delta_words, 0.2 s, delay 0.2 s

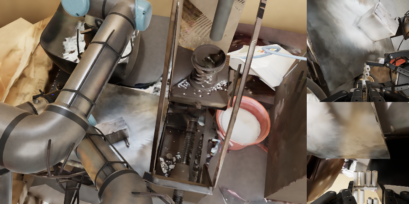R -211 865 500, 65 41 64, -74 18 65, 45. L -205 834 540, -20 85 -48, -52 -51 -68, 9. Camera 968, 0 89 46, 100 0 0

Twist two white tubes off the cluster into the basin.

R right 0 close 41 L left 9 down 31 away 108 tipaway 14 ccw 11 tipright 25 close 9
